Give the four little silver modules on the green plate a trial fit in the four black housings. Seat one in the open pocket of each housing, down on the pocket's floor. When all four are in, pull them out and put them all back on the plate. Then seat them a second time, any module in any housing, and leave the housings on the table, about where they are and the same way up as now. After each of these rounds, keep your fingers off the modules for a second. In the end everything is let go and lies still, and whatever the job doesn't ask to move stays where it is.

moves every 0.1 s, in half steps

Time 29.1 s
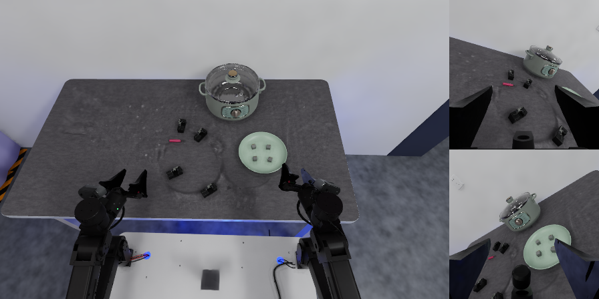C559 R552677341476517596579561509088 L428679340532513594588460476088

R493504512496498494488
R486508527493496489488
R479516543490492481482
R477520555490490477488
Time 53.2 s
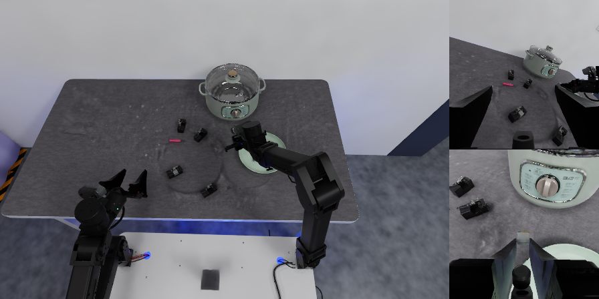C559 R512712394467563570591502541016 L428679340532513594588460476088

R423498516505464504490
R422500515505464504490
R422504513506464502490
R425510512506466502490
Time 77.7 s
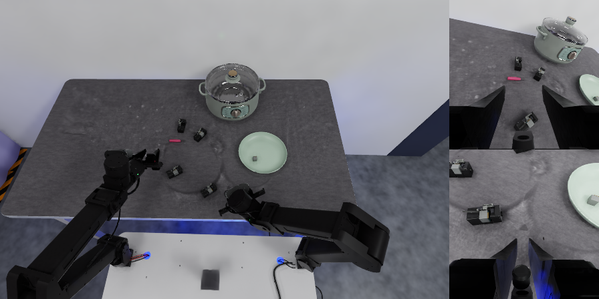C559 R508718336470569566591500542016 L437689365528542586594472483050

R577484510503522499511 L520530565484502515495
R577484510501520498507 L518532565484502515500
R577484510501520498510 L519534563484502515500
R576486507501518498507 L520536561481500516500
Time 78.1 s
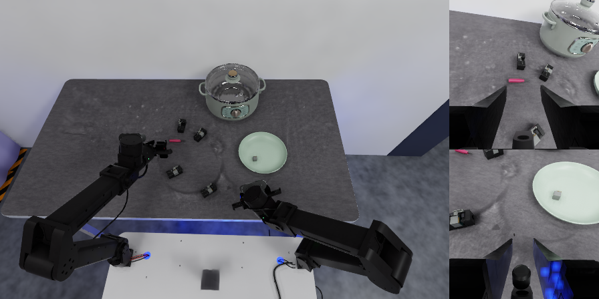C559 R522714338478568570596500529028 L441695378524554581597479485047

R574488507501518498500 L520540561479500516500
R574488509501516498500 L518542560479500516500
R572488508501516498500 L517546558479502516500
R572486508499516497500 L517546558479502516500
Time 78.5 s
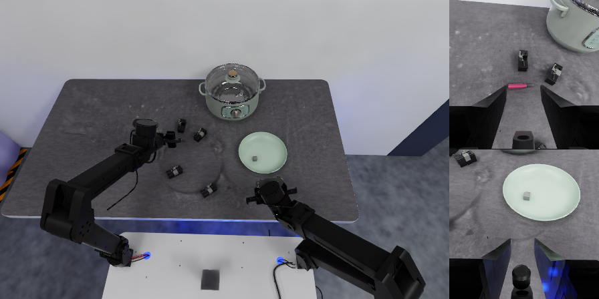C559 R536711341487567573598500517030 L445701390519565573598486487047

R571486510499516497500 L516546555479502516500
R569486509501516498500 L516550555478500518500
R567484510500514500500 L516552553478500518500
R567484510500514500500 L515556551478502518500
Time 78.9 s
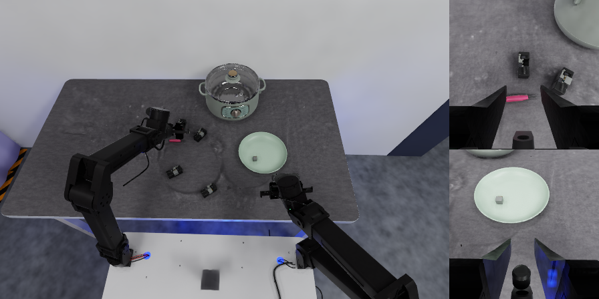C559 R550709343496567574600500505030 L448709402513575565599493488047

R567484510500514500500 L512558543479502516500
R566480512503514499500 L509560538479500516500
R566480512503514499500 L504544518485500511500
R565480514503514499500 L499526502492500505500
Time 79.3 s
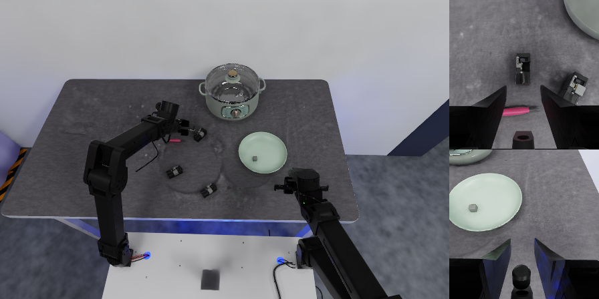C559 R564706346506567574600499493030 L450716409508581558599499487047

R559480514502512501500 L497512497
R549482512504510501500 L498508499
R539484510504508501500 L498508499
R521488508 L498510499
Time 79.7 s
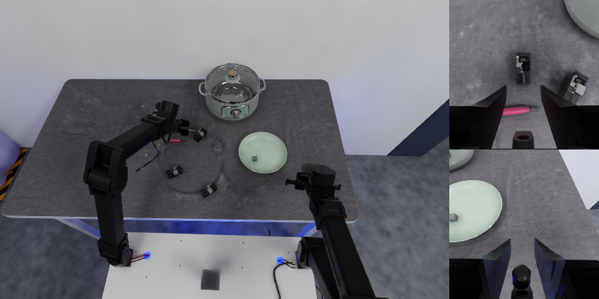C559 R573704347511567574599500485030 L450716409508582557599499487047

R516488508504502500500 L497510497
R516488508504502500500 L499508497
R519488507504504500500
R516488508
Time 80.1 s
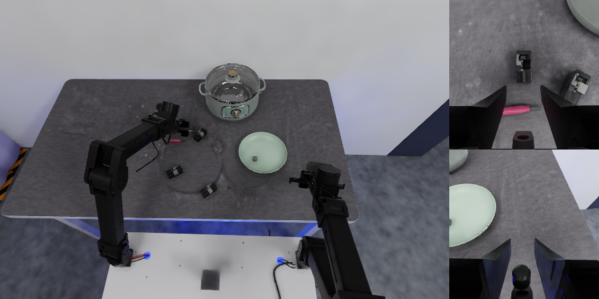C559 R577703348513566574598499483030 L450717408507582557599500487047

R514488508502502501500
R512488507502502501500
R513490505504504501500
R511492504
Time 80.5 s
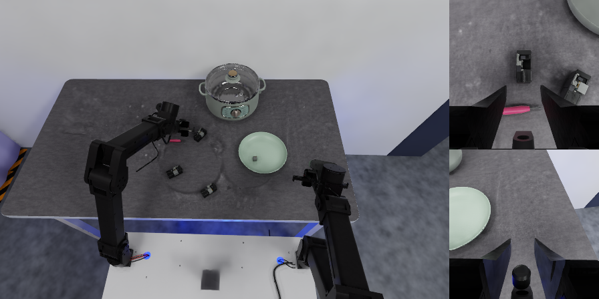C559 R580702349515566573598500480030 L450717408507582557599500487047

R505492504
R500492504
R499492504
R499492504
R499492504
R499492504
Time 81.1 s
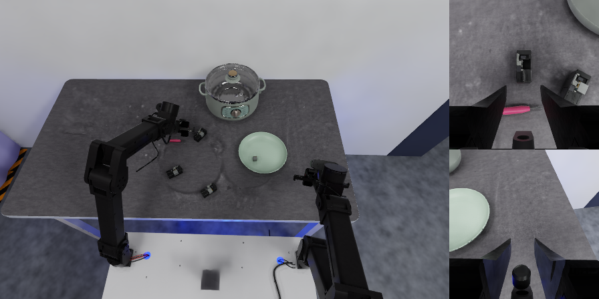C559 R580702349515566574598500480030 L450717408507582557599500487047

R499494502
hold
hold
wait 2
L500510506
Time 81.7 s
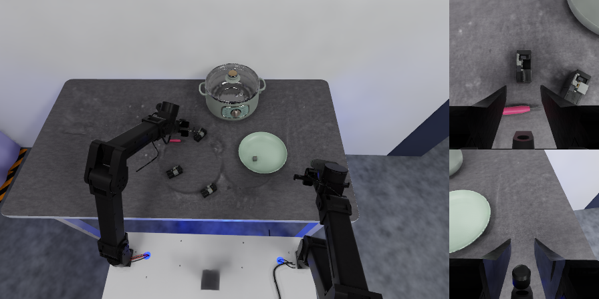C559 R580701349515565574598501480030 L450718408507582557599500487047

L500518511
L502528518500502500500
L503528520
L503518516
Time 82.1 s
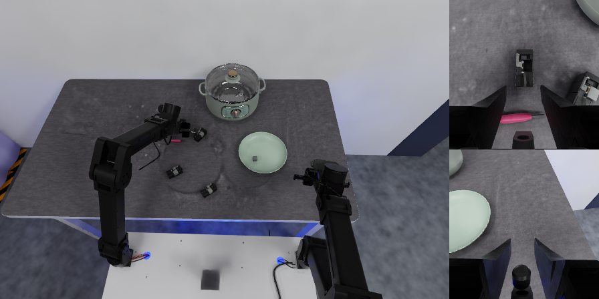C559 R580701349515565575598501480030 L450723411507583556599501487047

L504514512
L503512514503504499500
L503512510
L502510507
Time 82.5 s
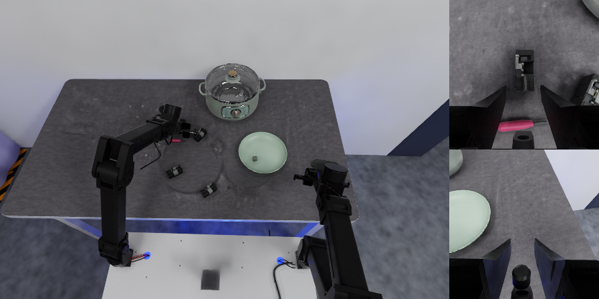C559 R580701349515565575598501480030 L450726412507582556599501486047

L503508510
L503508508
L503510508
L503510510
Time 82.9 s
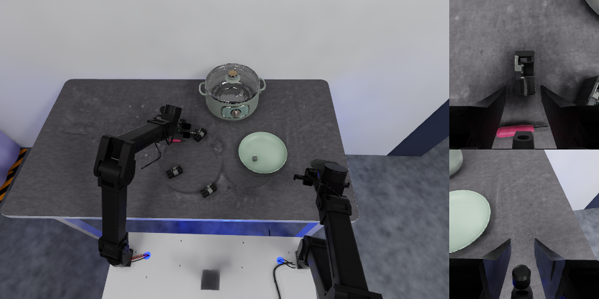C559 R580701349515565575598501480030 L450727413507582556599501486047

L503510508
L502504505
L503498503
L503496503
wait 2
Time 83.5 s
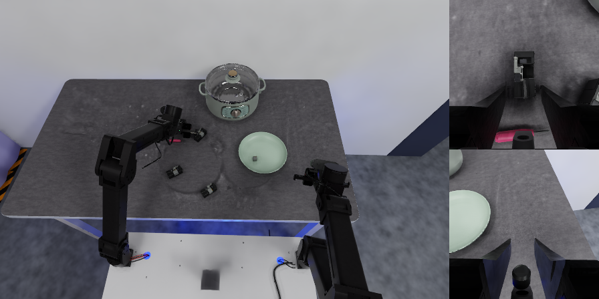C559 R580701349515565575598501480030 L451729414507582556599501486047

hold
hold
L500500500500500500470
L500500500500500500470
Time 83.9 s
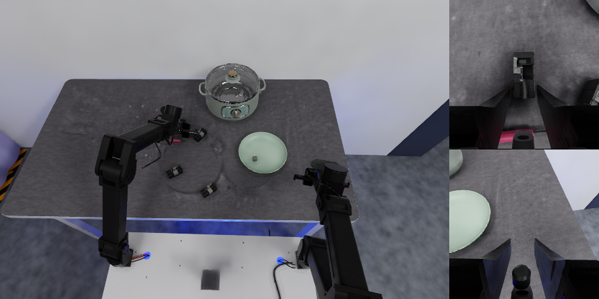C559 R580701349515565575598501480030 L451729414508582556599500486036

L500500500500500500481
L500500500500500500492
L500500500500500500492
L500500500500500500492
L500500500500508500490
L500498500500516500490
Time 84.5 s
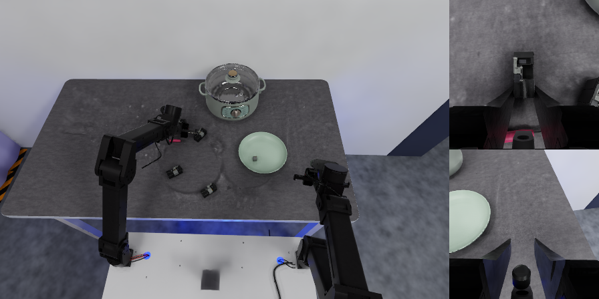C559 R580701349515565575598501480030 L451729414509582556599501483026

L497494501500528500490
L498492499500538500490
L500492500498544499490
L500492500500546500490
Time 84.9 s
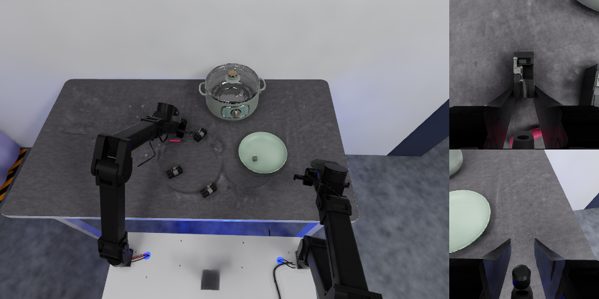C559 R580701349515565575598501480030 L449728415521582553593500462026

L499494502500546500490
L498500499498546499490
L498502499498546499490
L499504497498546499490
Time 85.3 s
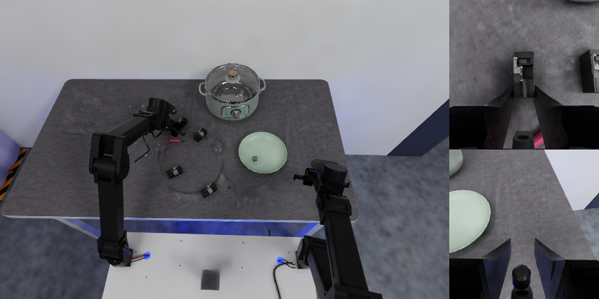C559 R580701349515565575598501480030 L448727417535582545579500439026

L501506496498546499490
L502506494498546499490
L502508494498546499490
L503510493498548499490
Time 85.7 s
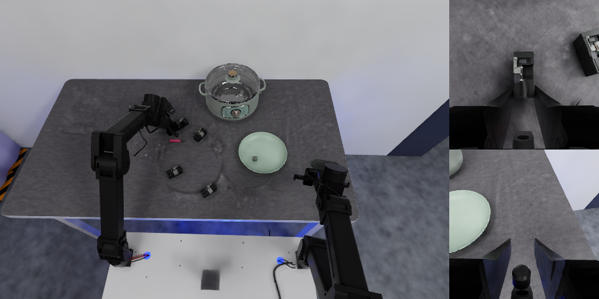C559 R580701349515565575598501480030 L447728418545582535560501420026

L504508489497532497490
L508504486497516497490
L509502488494506498490
L508502490
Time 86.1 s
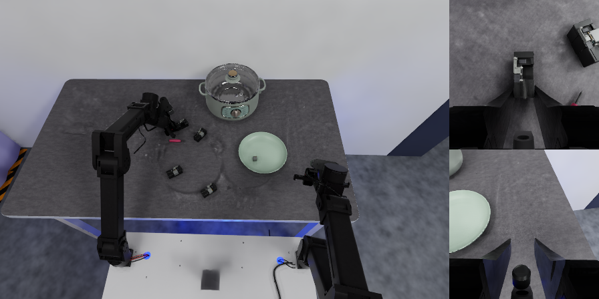C559 R580701349515565575598501480030 L447729417548583530552501414026

L508502490
L508502490
L507502492
L505502493
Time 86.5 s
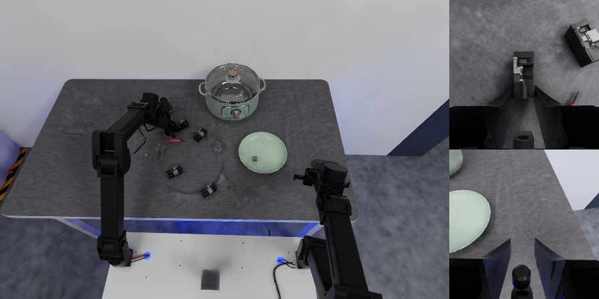C559 R580701349515565575598501480030 L447729417549582529551500414026

L501502496
hold
hold
hold
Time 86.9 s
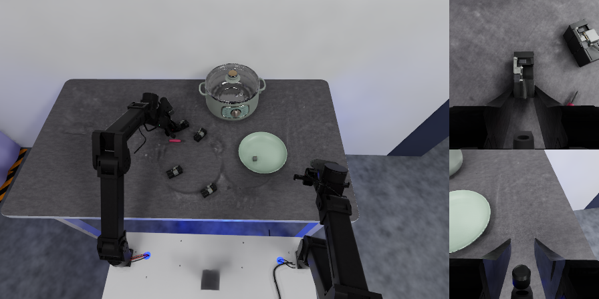C559 R580701349515565575598501480030 L447729416549582528551499414026

hold
L500502500500500500515
L500500500500500500515
L496488499502500501511
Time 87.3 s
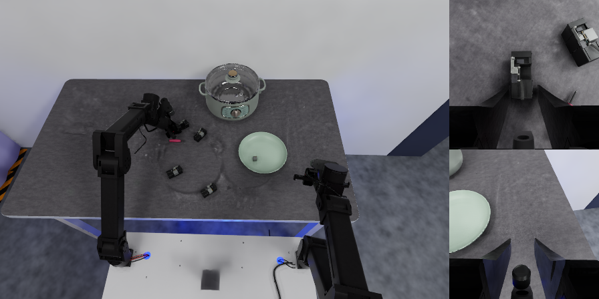C559 R580701349515565575598501480030 L448729416549583527551498414038

L492472499
L487454500504496500500
L484442498504494500500
L496438488505488498500
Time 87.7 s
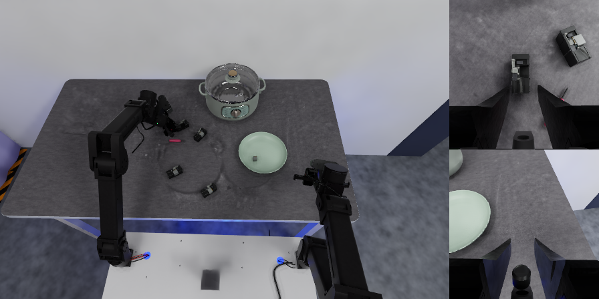C559 R580701349515565575598501480030 L447722414549582529552499414039

L510436478505482498500
L531442473507476498500
L547446473510474497500
L554458471510474497500
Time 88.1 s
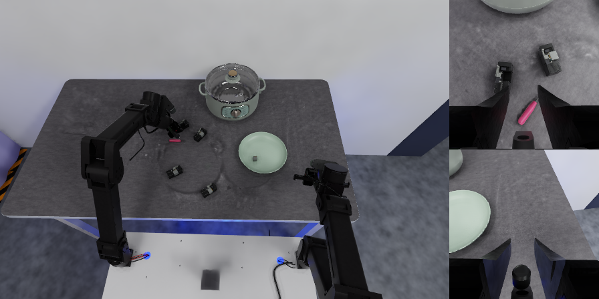C559 R580701349515565575598500480030 L454714406547581535561499421039

L552462475510472497500
L552466477511472498495
L556468476511472498495
L558470477511472498494
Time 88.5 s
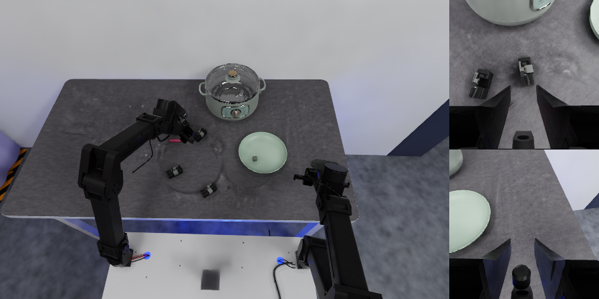C559 R580701349515565575598500480030 L466710398542580544571501429035

L558472477510470495500
L556474476510470495500
L558476477512470496500
L557478479512470496500
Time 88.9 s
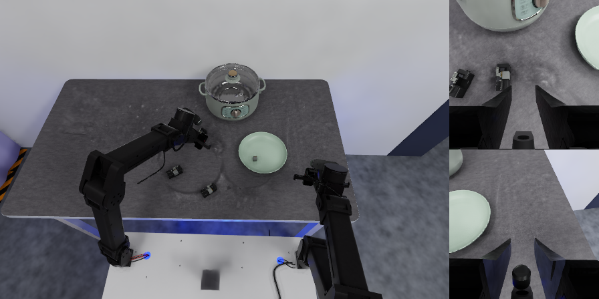C559 R580701349515565575598500480030 L478708391536578551580503440033

L559478480513470494500
L557478479511470493500
L560478478511470493500
L559482480513470494500
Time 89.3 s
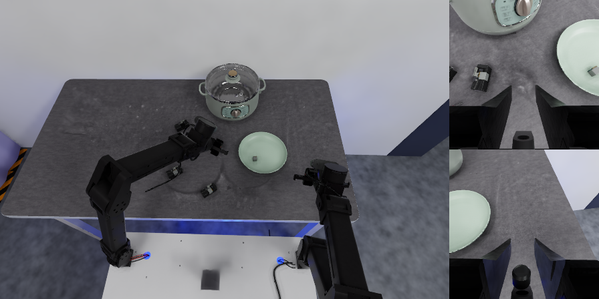C559 R580701349515565575598500480030 L491707384530575559587503451033

L560488478512470496500
L559490480510468495500
L557490479510468495500
L555494478510468495500
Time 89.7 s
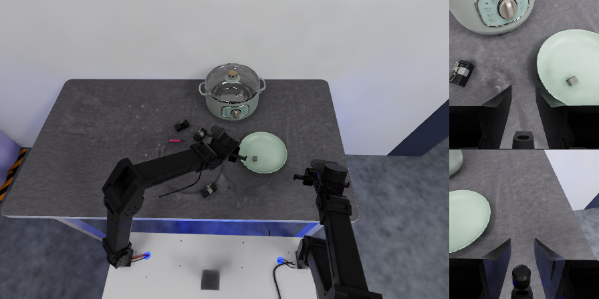C559 R580701349515565575598500480030 L504707378522572565593504464033

L556498476510470495500
L558500477510470495500
L555500478510470495500
L555504480510470495500
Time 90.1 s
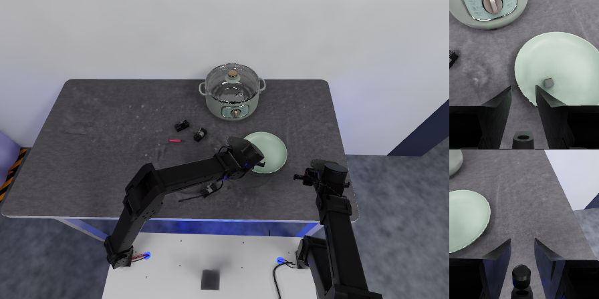C559 R580701349515565575598500480030 L518710371514570570597503477033

L551508483510470495500
L529504492508478497500
L518506496509480499500
L520504503510480497500
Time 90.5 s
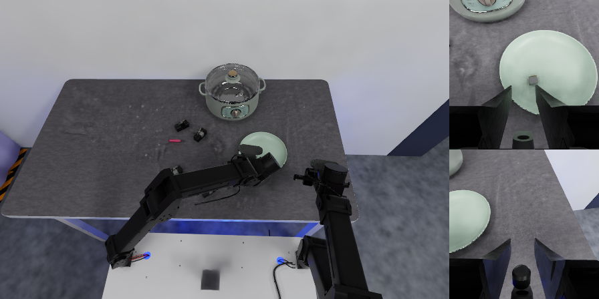C559 R580701349515565575598500480030 L526713368507568573599502488033

L524510498510480497500
L518508498507484498500
L509506504509486499500
L500504511509488499500
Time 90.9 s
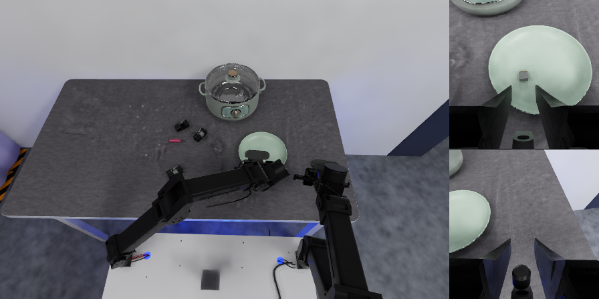C559 R580701349515565575598500480030 L530716366503567574600501494033

L500504513509488499500
L502504511507490498500
L500502511507490498500
L501504509509490499500
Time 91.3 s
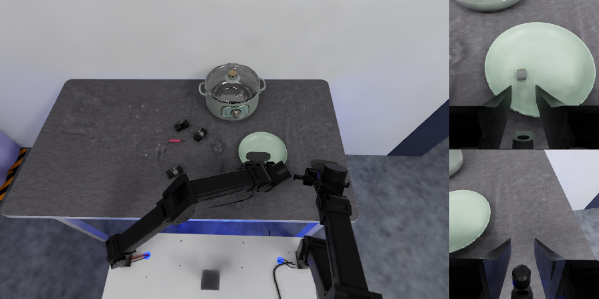C559 R580701349515565575598500480030 L531719367501567574600501498033

L500502511509490499500
L499498508508492501500
L495492509506494500500
L494488511506494500500
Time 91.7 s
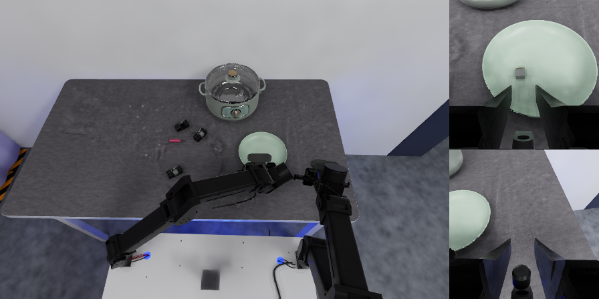C559 R580701349515565575598500480030 L532721367500567575600501500033

L495488509507496498500
L495490509507496498500
L496488509507496498500
L498484510507496498500
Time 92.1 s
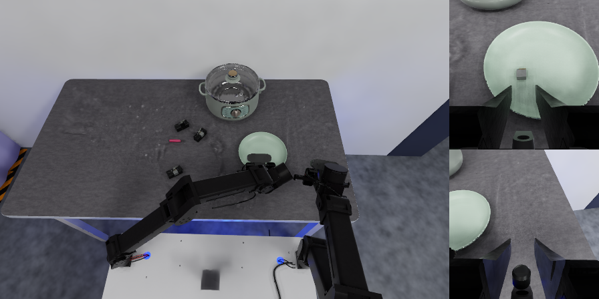C559 R580701349515565575598500480030 L532720367499565576600501501033

L498490506
L497496503
hold
hold
L499508508
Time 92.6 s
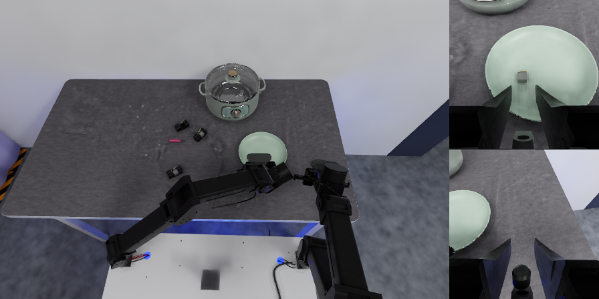C559 R580701349515565575598500480030 L531719368498564577600501502033

L496518516
L497526520
L497530518
L500526511
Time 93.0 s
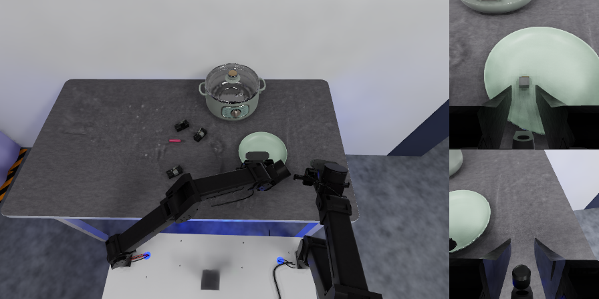C559 R580701349515565575598500480030 L530722372498564577600500503033

L502522507
L503520508497500501500
L502520507
L500520506
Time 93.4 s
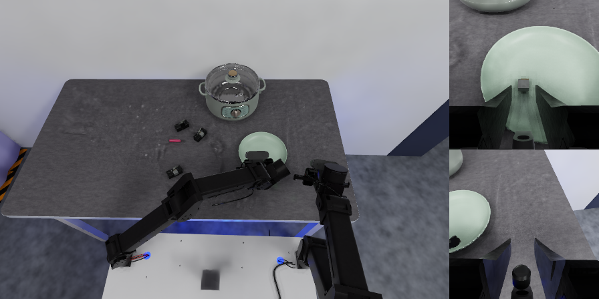C559 R580701349515565575598500480030 L531724374497563577600500504033

L500520506
L502520507
L503516503
L503512499
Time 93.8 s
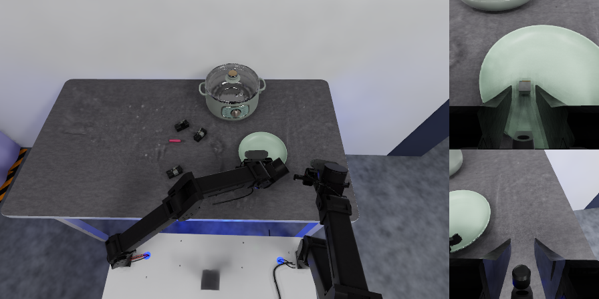C559 R580701349515565575598500480030 L530725375497564577600500505033

L503510497
L503510497
L503508497
L503508497
L503508497
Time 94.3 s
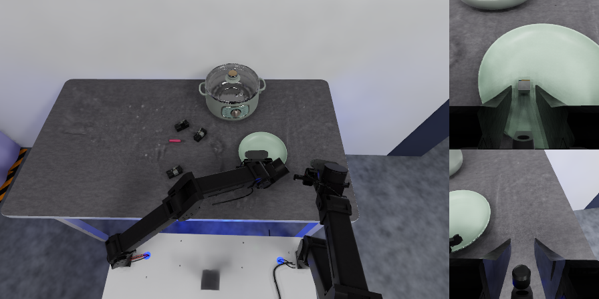C559 R580701349515565575598500480030 L530726375497564577600500504033

L503506499
L501504498
hold
hold
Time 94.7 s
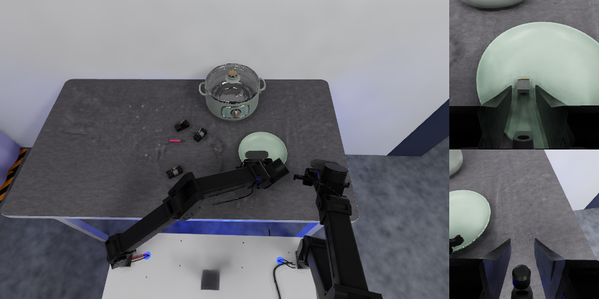C559 R580701349515565575598500480030 L531726375497564577600500503033

L501500498500500500477
L501500498500500500477
L500500500500500500487
L500500500500500500493
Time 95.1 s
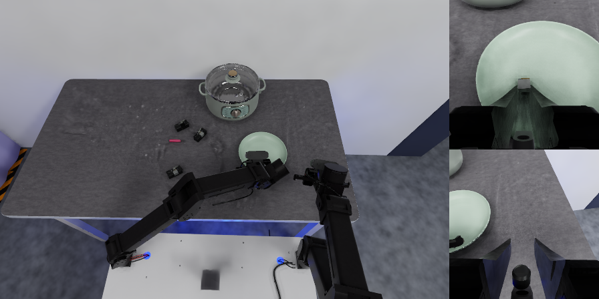C559 R580701349515565575598500480030 L531727374497564576600500503017

L499488497500500500493
L500476496500500500494
L486458497502496501490
L477442500503492499490
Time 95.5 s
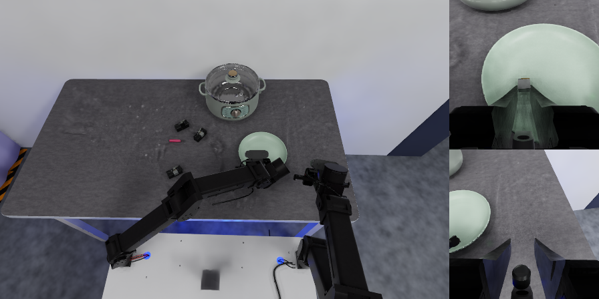C559 R580701349515565575598500480030 L530723373496565576600501503016

L455442513504488500490
L438452524506484500490
L428464533506484500490
L427466534506484500490
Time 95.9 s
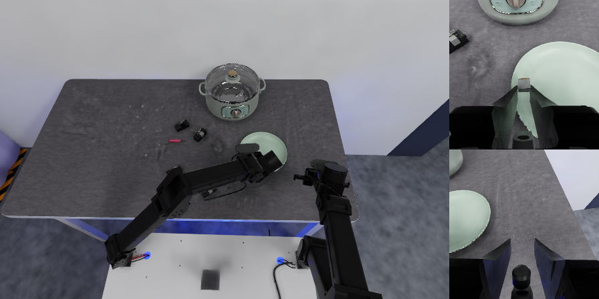C559 R580701349515565575598500480030 L520716376491564576599502510016

L431470536505486498490
L431472536507486498490
L430476538507486498490
L430478538507486498490
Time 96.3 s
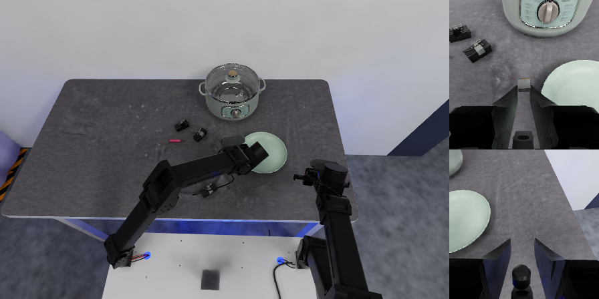C559 R580701349515565575598500480030 L505713383483563576598502520016

L431480540507486498490
L431480540506486500490
L429484540506486500490
L429484540506488500490
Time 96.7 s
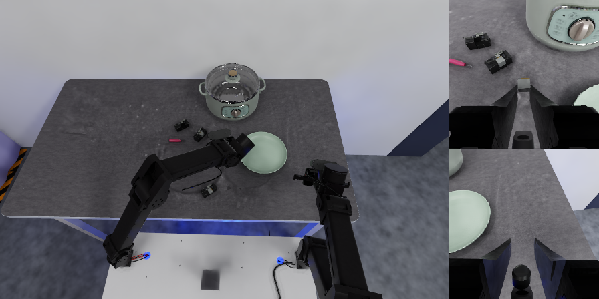C559 R580701349515565575598500480030 L492712389477562575596501528016

L431486540506488500490
L431488540506488500490
L431490540506488500490
L431492542506486500490
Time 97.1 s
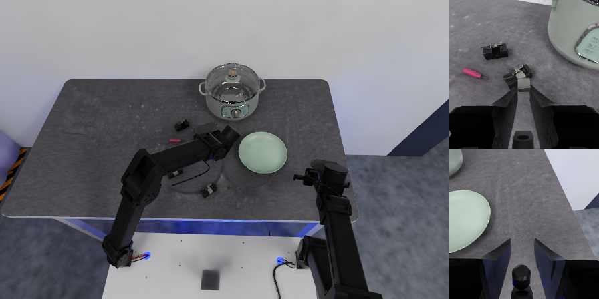C559 R580701349515565575598500480030 L479712396470560574593501536016

L432492543508486501490
L433496541506488500490
L435498542506488502490
L439498543506488500490
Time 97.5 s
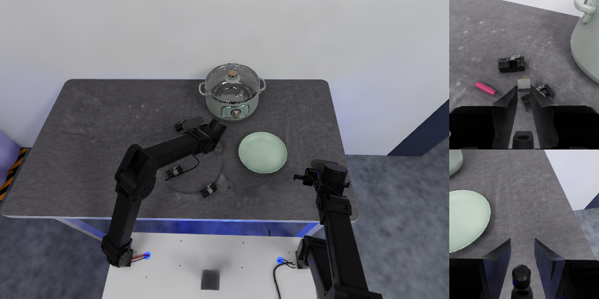C559 R580701349515565575598500480030 L466712404464558573590501544016

L462498528506492500490
L469506525504494501490
L472508524504494501490
L475506521
